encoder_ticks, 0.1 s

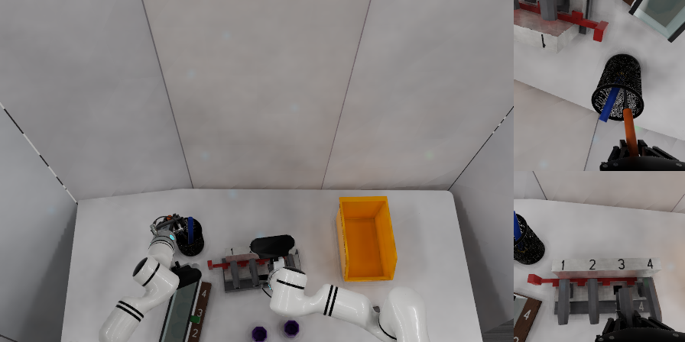R joints 74 111 -131 -66 -135 -78 246, 417 -1 122, 34 4 -94, 10 -99 0, 18. L joints -40 -92 114 71 154 52 -63, 571 272 156, 69 4 -72, -28 94 -22, 15. Camera 56 58 1359, 48 -2 -88, -3 -100 0
2890,3310,560,1298,508,1163,4852,18,1591,1003,3341,2854,3804,2635,1331,15

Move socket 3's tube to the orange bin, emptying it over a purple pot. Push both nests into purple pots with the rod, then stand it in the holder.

2897,3303,544,1298,521,1170,4863,0,1572,1043,3323,2908,3768,2695,1332,0
